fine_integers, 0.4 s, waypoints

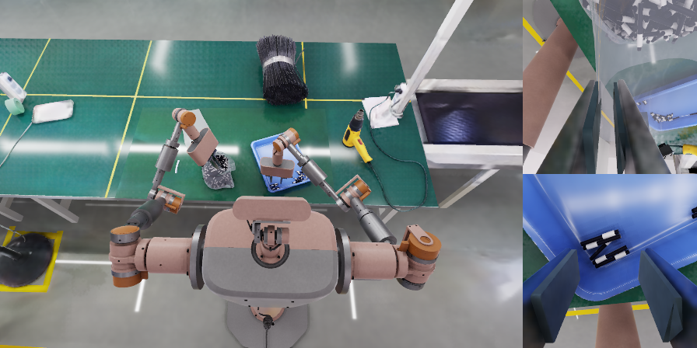R 467 -27 67, 0 0 -100, -13 -99 0, 38. L 481 236 172, -25 -40 -88, 93 -36 -10, 8. Camera -189 6 1354, 47 3 -88, 3 -100 -1
46656,-2736,6739,31338,-2028,-53,3829,48115,23606,17183,23512,16513,-6744,765

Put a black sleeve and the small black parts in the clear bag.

47042,-3042,6759,30747,6466,63,1844,48086,23615,17172,23510,16520,-6759,310
